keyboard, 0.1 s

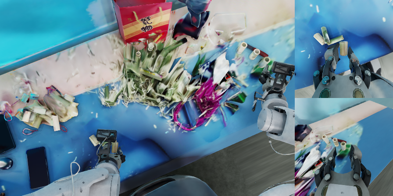R 482 1025 368, 20 34 92, 98 0 -21, 44. L -125 1091 61, 3 87 49, 100 -1 -5, 24. Camera 1148, 0 97 24, 100 0 0

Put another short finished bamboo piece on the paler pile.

L> r3 x24
